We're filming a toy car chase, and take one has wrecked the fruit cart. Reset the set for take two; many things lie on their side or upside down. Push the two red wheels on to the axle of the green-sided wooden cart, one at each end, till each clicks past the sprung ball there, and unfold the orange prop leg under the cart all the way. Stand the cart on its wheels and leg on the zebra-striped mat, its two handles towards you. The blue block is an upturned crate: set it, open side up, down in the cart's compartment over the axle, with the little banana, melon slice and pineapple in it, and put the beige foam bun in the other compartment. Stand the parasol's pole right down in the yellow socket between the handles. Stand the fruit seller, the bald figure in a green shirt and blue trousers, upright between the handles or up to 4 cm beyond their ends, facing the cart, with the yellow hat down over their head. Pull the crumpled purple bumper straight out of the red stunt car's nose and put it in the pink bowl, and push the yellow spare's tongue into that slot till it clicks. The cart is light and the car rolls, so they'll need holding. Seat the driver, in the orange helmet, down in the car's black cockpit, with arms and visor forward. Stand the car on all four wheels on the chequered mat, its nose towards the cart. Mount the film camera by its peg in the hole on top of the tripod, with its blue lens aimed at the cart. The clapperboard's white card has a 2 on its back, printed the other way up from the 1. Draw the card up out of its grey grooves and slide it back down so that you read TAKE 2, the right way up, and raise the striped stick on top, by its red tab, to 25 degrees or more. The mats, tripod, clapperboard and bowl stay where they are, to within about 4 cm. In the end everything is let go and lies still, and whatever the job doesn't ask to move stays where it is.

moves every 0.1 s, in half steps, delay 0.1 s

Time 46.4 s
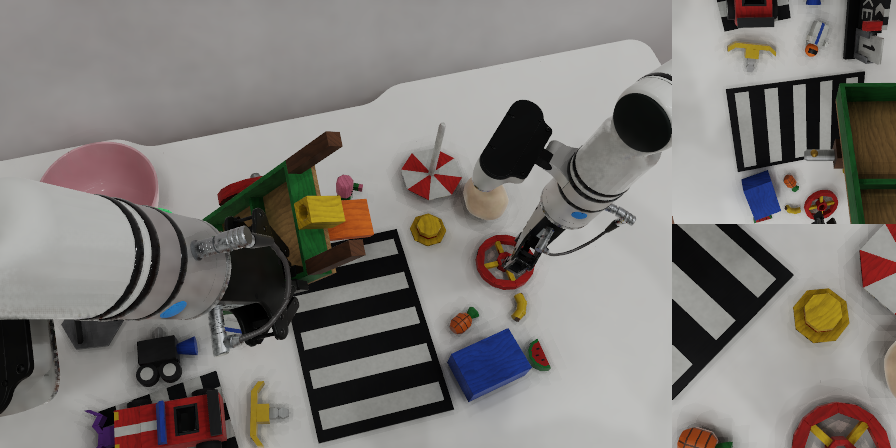C563 R555693340488599507551499586032e595594293 L492622301537588531481475595004e416563252

R496522501
R495516503
R498510501
R498510501
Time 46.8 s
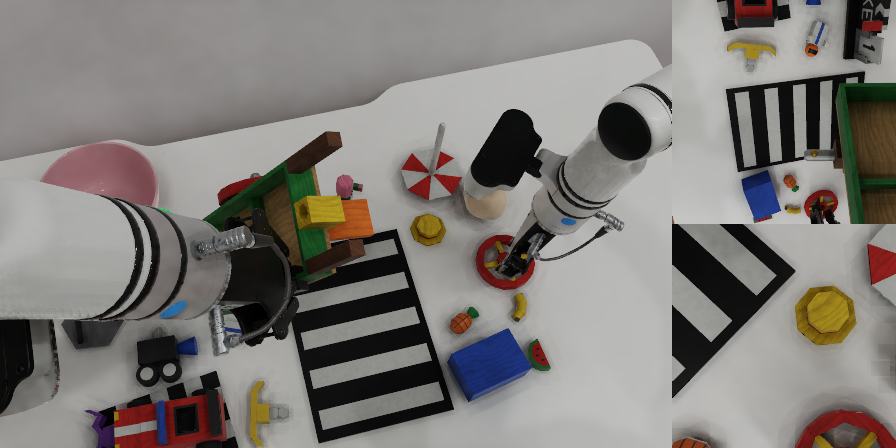C563 R554697341489599507551499586032e591596293 L492622301537588531481475595004e416563252

R498512501
R496514501
R496510501
R496504501
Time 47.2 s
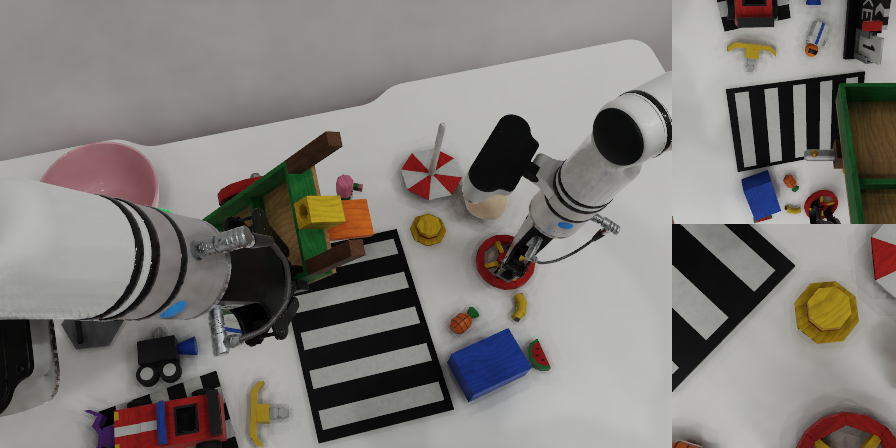C563 R554699341489599507551499586032e589596293 L492622301537588531481475595004e416563252

R496500501
R496500501
R496500501
hold
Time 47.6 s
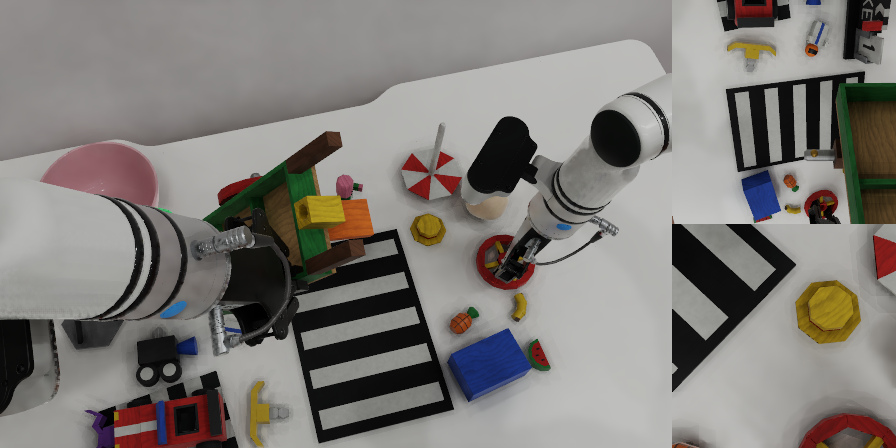C563 R554700341489599507551499586032e589597293 L492622301537588531481475595004e416563252

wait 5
R500500500500500500495
R500500500500500500495
R500500500500500500490
R500500500500500500490
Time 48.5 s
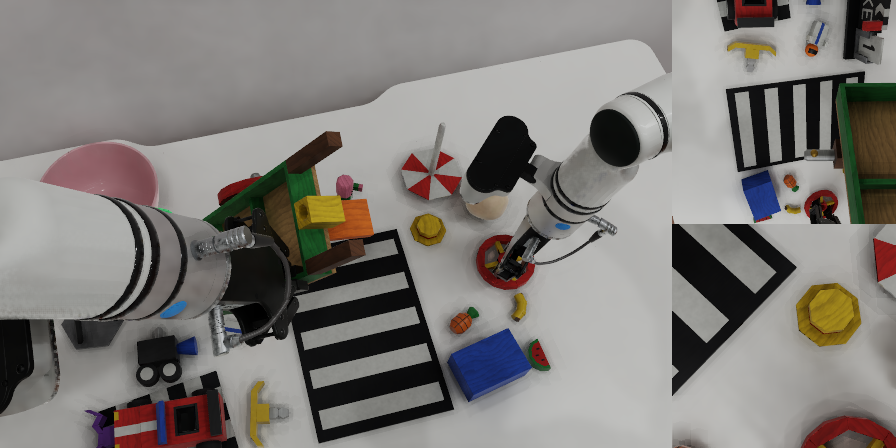C563 R554700341489599507551499586025e589597293 L492622301537588531481475595004e416563252

R500500500500500500490
R500500500500500500490
R500500500500500500495
R500500500500500500495
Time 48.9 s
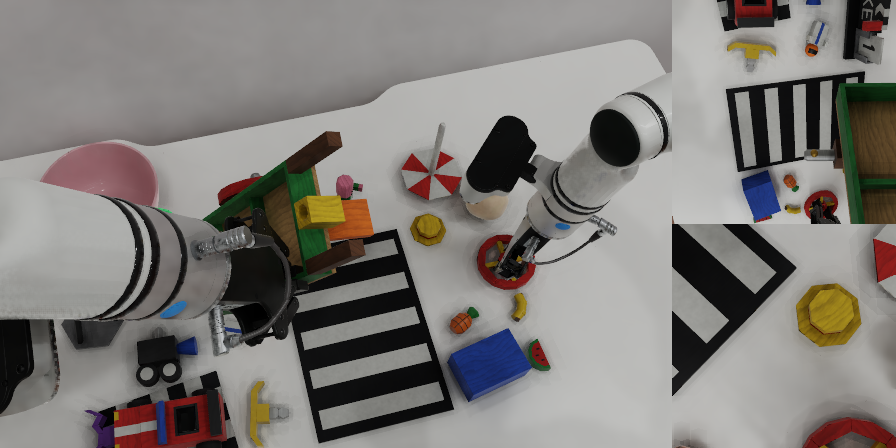C563 R554700341489599507551499586023e589597293 L492622301537588531481475595004e416563252

R500500500500500500495
R500500500500500500505
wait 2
R500474500 L505504503499496498496
R500448500 L508508508497494495496
R498442493509492506500 L512514511498492493496
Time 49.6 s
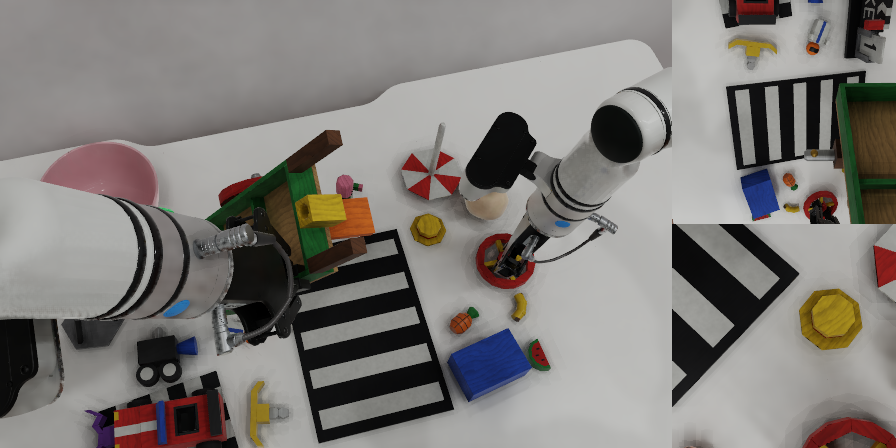C563 R553696341488599507551500586023e591596293 L493623302538587531479475595004e416563253

R490448483518486513500 L514516512496488491496
R484466473522482518500 L518520513495486488496
R478478472526480521500 L519524517495486488496
R479484466526480519500 L520526517495486488496
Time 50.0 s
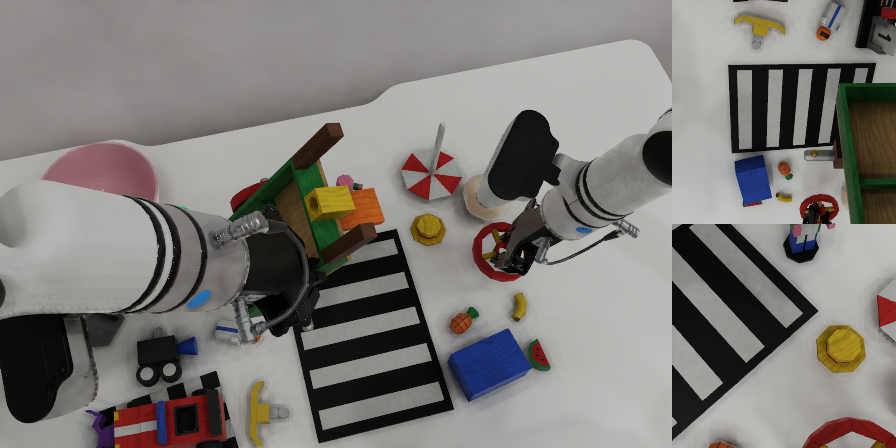C563 R549687338477596518543493590023e606596287 L496626305541585532469480593004e417568253

R477484466526482519500 L523524516495484486496
R477484466528482519500 L523524516495484486496
R477484466529482517500 L521526515493484486496
R477484466529484515500 L520526517493484486496
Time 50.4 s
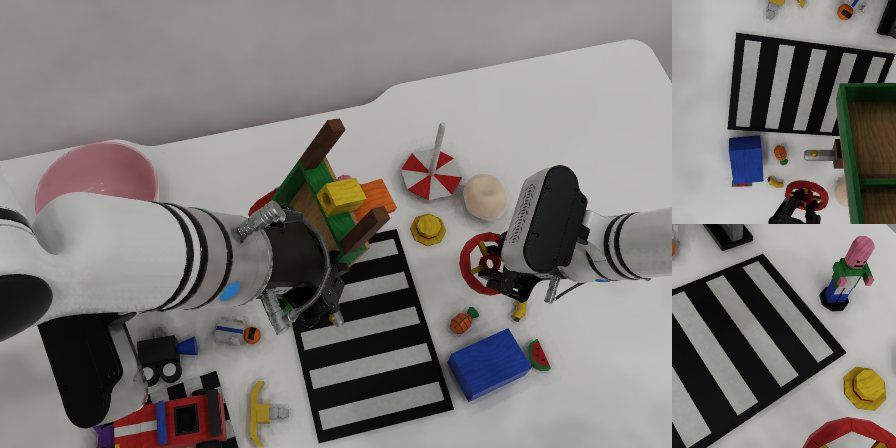C563 R544683332461586533532479592023e617600273 L501630308545583534457486589004e419574253

R477484466529484515500 L523526516493486486496
R477486461529486517500 L523526516493486486496
R476486463531486516500 L522526518493484486496
R476486463531488516500 L520526517493484486496
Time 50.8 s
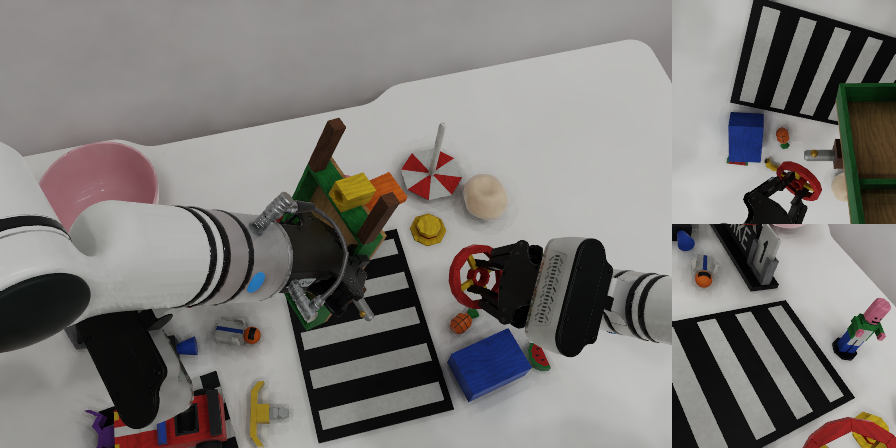C563 R539679327447572546525461589023e623604257 L505635312549579536447495584004e421581253

R474484463531488516500 L523526516494486484496
R478486464532490514500 L521524513493488486496
R480484464532490512500 L519522513491488487496
R481482467530492511500 L516518512493490488496
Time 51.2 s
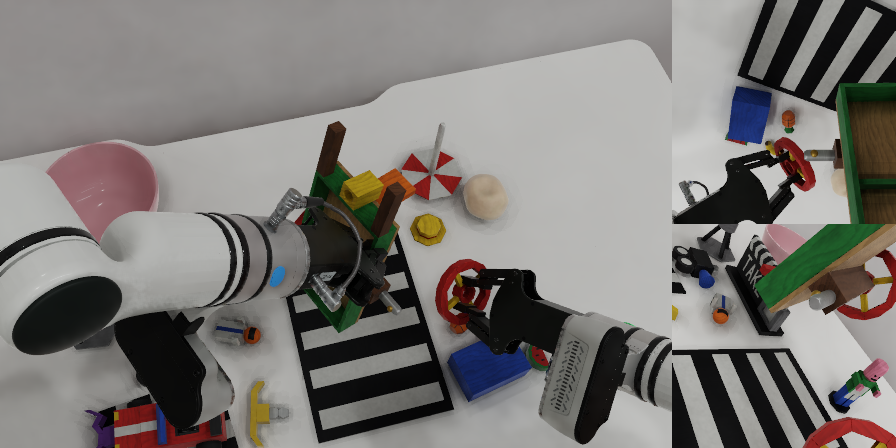C563 R533675319435551557522441577023e622607242 L510640316554576537438506578004e424588252

R481478467528492511500 L514516512494490490496
R481476469528494511500 L511514507496492493496
R483474469528496511500 L511510505497496495496
R483476469528496511500 L503508503
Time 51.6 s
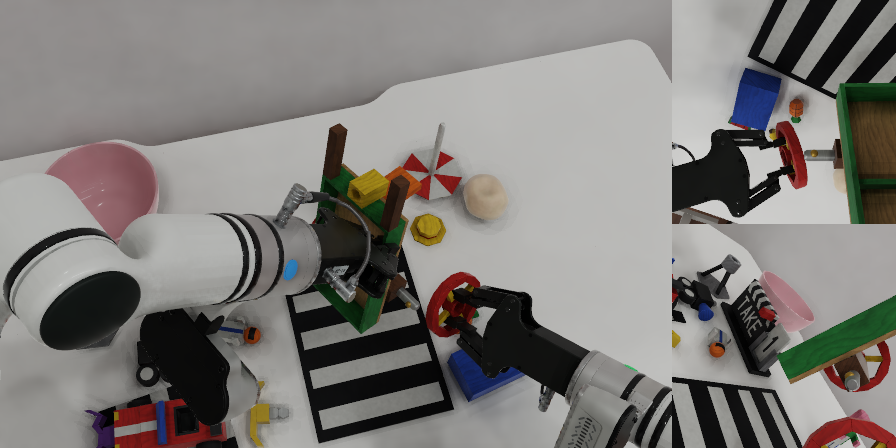C563 R530669314429532563523426564023e619609234 L512643318556574538434512574004e426591251

R484476471527496509500
R491486479515498506500
R492488484511498505500
R491488485514498503500
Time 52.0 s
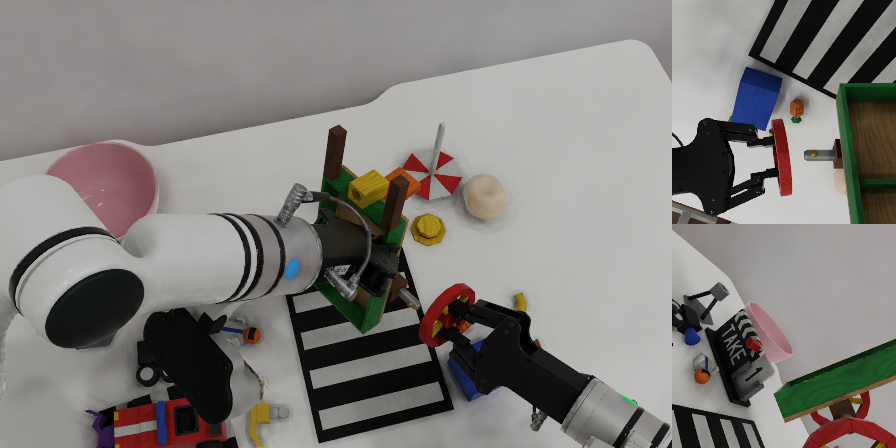C563 R527665310427520565526420554023e615611230 L512643318556574538434512574004e427591251

R490490483513498505500
R491492485511500505500
R495496488508500502500
R494492490508498502500
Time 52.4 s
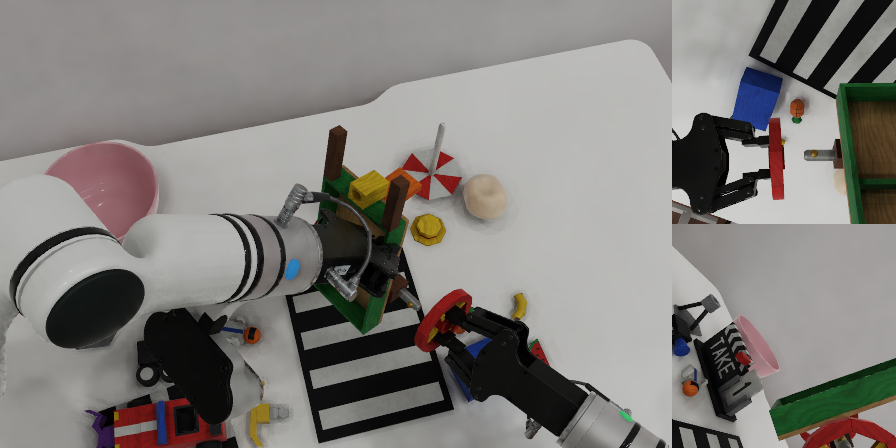C563 R526663308426511566528415546023e612613229 L512643318556574538434512574004e427591251

R495492488510498502500
R493490488509500504500
R494494492
R497500495
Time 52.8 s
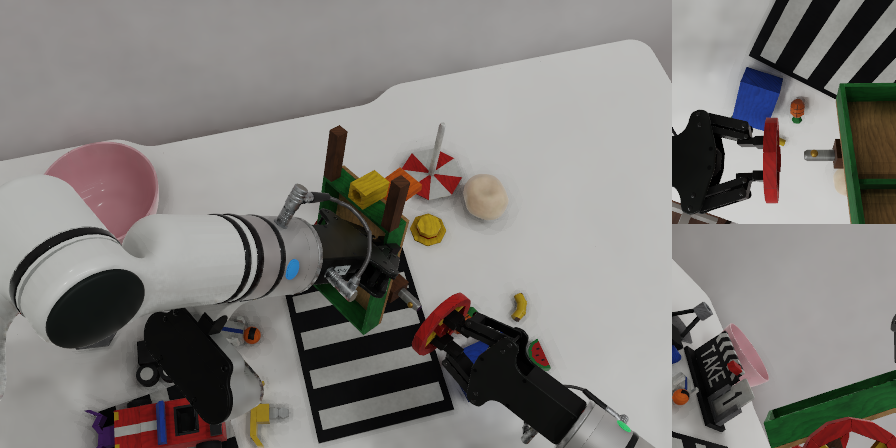C563 R525661307426506567529414541023e610614228 L512643318556574538434512574004e427591251

R499502496
hold
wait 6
R495500505
R492502508
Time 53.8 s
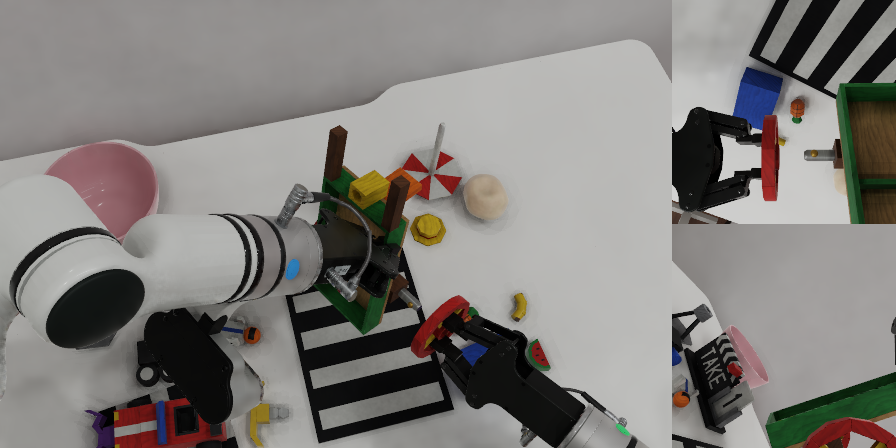C563 R525661306426506567530414541023e609614228 L512643318556574538434512574004e427591251

R491504510500500498500
R495506513
R494504515
R495504513
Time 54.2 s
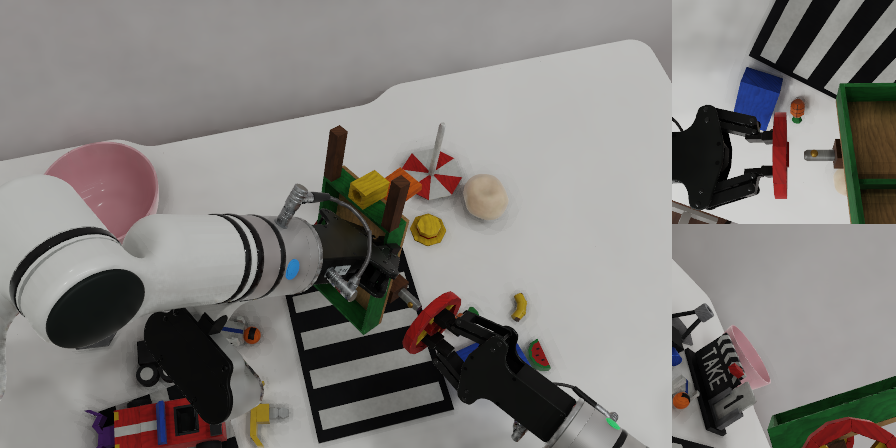C563 R523661308426506566529413541023e608615229 L512643318556574538434512574004e427591251

R495504513
R492504515
R495502513
R495504513
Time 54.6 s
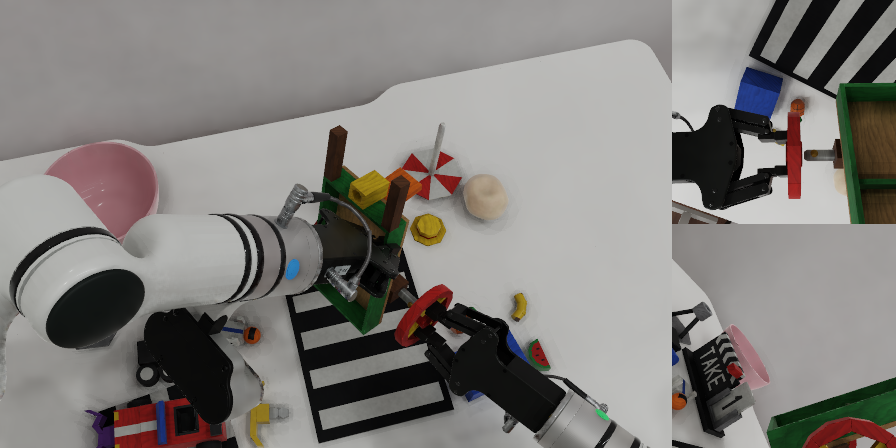C563 R521662309426506566529413541023e607616231 L512643318556574538434512574004e427591251

R494504515
R495504513
R493502513
R491502512
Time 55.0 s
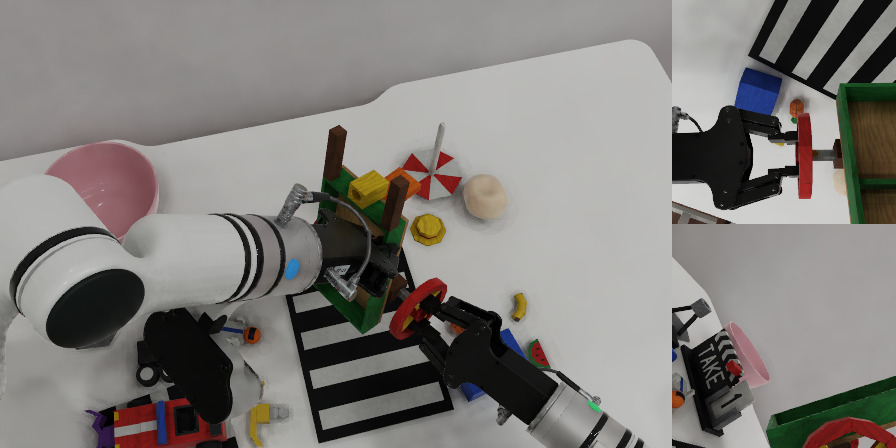C563 R520663312426507567529413541023e606617232 L512643318556574538434512574004e427591251

R491500510
R491500512
R490500514
R491500512
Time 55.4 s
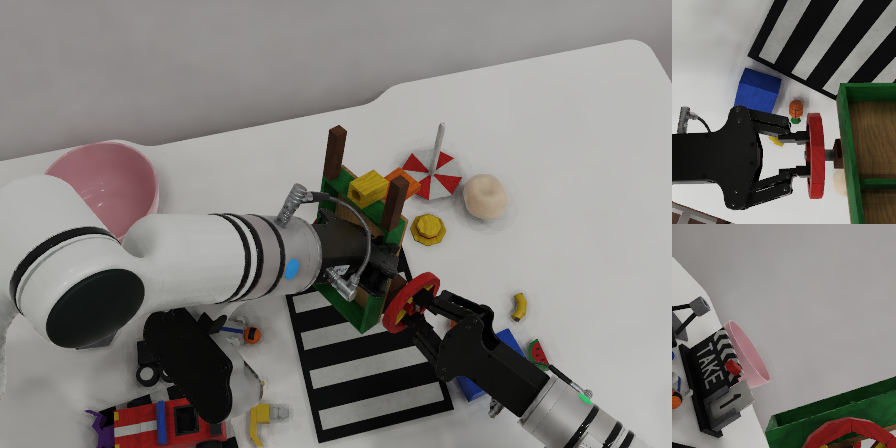C563 R518663313426507567529413541023e605617234 L512643318556574538434512574004e427591251

R491500512
R491502512
R493502511
R491502512
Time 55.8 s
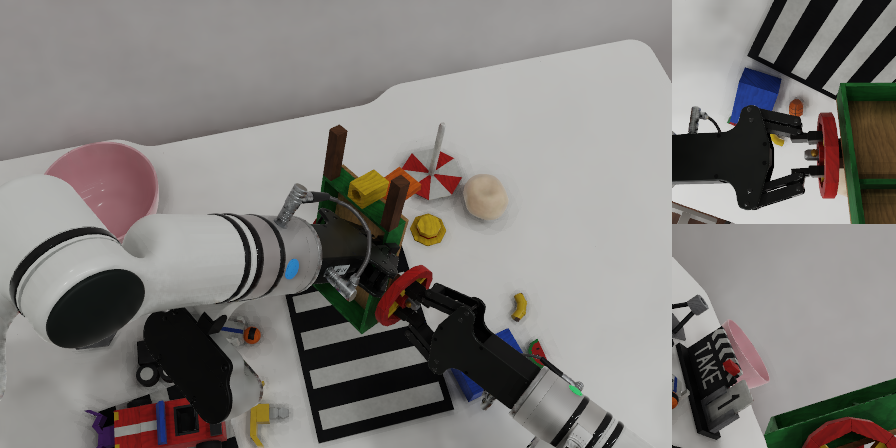C563 R517663315426507567529413541023e604618235 L512643318556574538434512574004e427591251

R490502514 L503498497
R500500500 L505498495
R500500500 L508498492
L508498494
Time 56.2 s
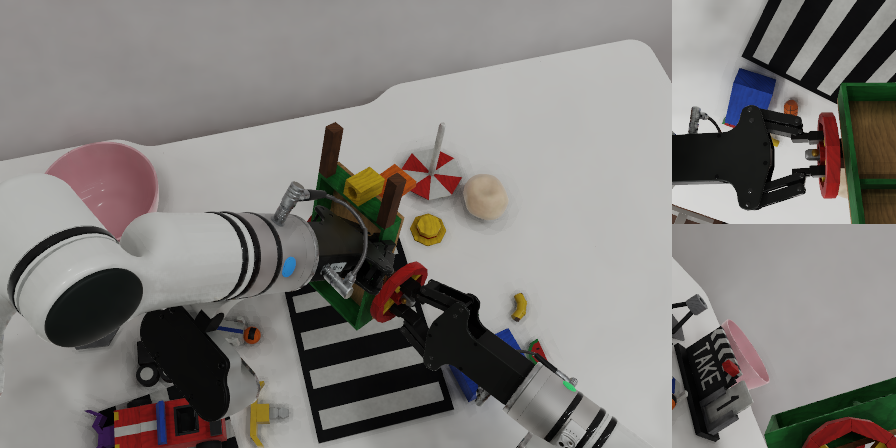C563 R516663316426507567529413541023e603619236 L511643319555574538434511574004e427591251

L507500496
L507500496
R497500503500500500514 L508498494
R497500503500500500509 L508498494
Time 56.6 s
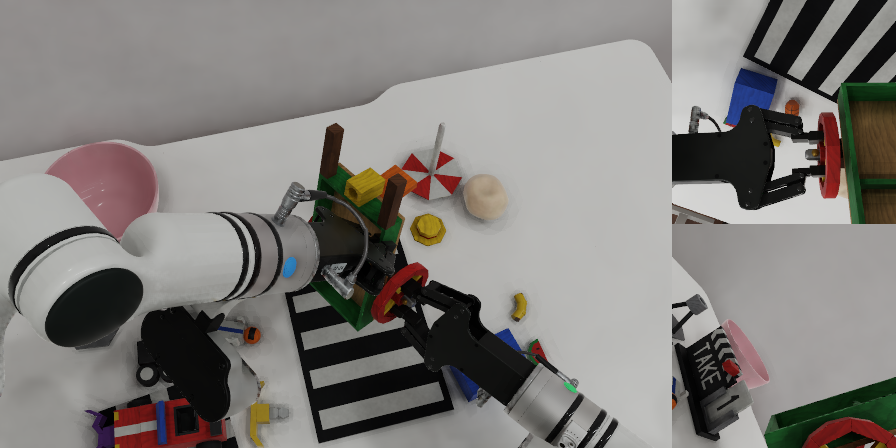C563 R516663316426507567529413541026e603619236 L511643318556574538434512574004e427591251

R500500502500500500506 L505500495
L495502503
L497500503
L497500503
